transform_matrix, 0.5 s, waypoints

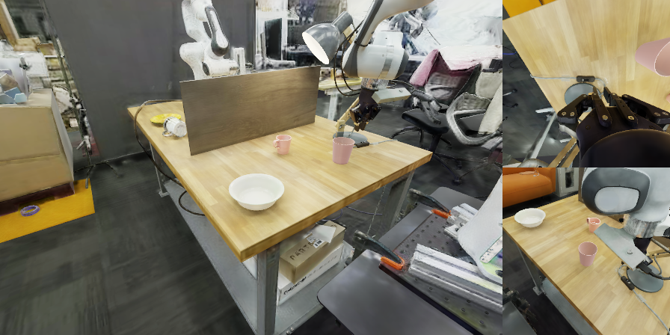R 516 -349 93, 14 -6 -99, 30 95 -2, 21. Camera 23 566 436, 71 -52 -48, -60 -80 -2
matrix: -0.943 0.303 0.136 0.516 0.297 0.953 -0.059 -0.349 -0.147 -0.015 -0.989 0.093; gripper: 0.021

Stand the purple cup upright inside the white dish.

matrix: -0.979 0.204 0.006 0.480 0.204 0.979 -0.003 -0.196 -0.006 -0.001 -1.000 0.118; gripper: 0.074
